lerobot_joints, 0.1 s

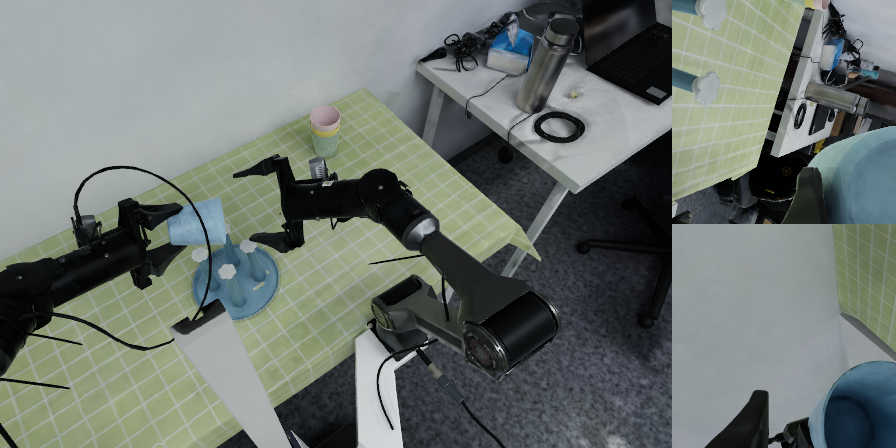R joints -3 45 -32 73 47 39, 233 -158 292, 68 66 -33, -59 21 -78, 99. L joints -34 82 -60 -77 38 -11, 266 -39 297, 25 -90 -37, 29 -29 91, 60. Camera -208 -3 878, 46 -34 -82, -59 -81 0
{"right_j1.pos": -3.0, "right_j2.pos": 45.3, "right_j3.pos": -31.6, "right_j4.pos": 73.0, "right_j5.pos": 46.7, "right_j6.pos": 38.8, "right_grip.pos": 99, "left_j1.pos": -33.5, "left_j2.pos": 81.7, "left_j3.pos": -60.2, "left_j4.pos": -76.8, "left_j5.pos": 37.6, "left_j6.pos": -11.1, "left_grip.pos": 59}

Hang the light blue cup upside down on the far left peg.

{"right_j1.pos": -14.4, "right_j2.pos": 50.7, "right_j3.pos": -37.5, "right_j4.pos": 66.9, "right_j5.pos": 57.8, "right_j6.pos": 31.2, "right_grip.pos": 99, "left_j1.pos": -34.3, "left_j2.pos": 82.1, "left_j3.pos": -62.2, "left_j4.pos": -70.3, "left_j5.pos": 37.8, "left_j6.pos": -11.6, "left_grip.pos": 47}
